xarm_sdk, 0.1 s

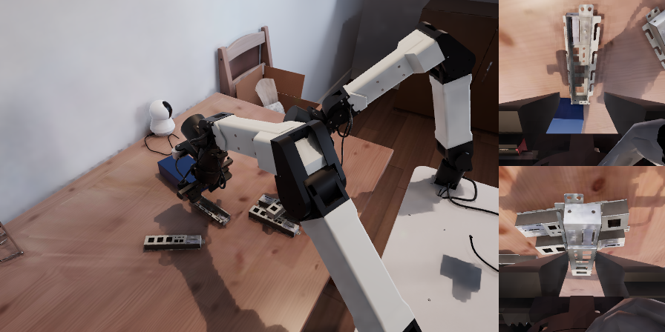R 327 28 61, 11 60 -79, -98 18 0, 28. L 517 132 50, 32 -4 -95, 16 99 1, 57. Camera 92 581 628, 42 -66 -62, -85 -53 0
right.set_servo_cartesian([327.2, 28.2, 61.0, 179.9, 37.6, -100.3])
right.set_gripper_position(268)
left.set_servo_cartesian([516.7, 131.5, 49.8, 179.4, 18.8, 170.8])
left.set_gripper_position(550)

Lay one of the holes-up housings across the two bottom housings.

right.set_servo_cartesian([318.5, 38.8, 67.9, 179.2, 39.1, -95.2])
right.set_gripper_position(0)
left.set_servo_cartesian([516.8, 131.5, 49.9, 179.5, 18.9, 170.8])
left.set_gripper_position(559)
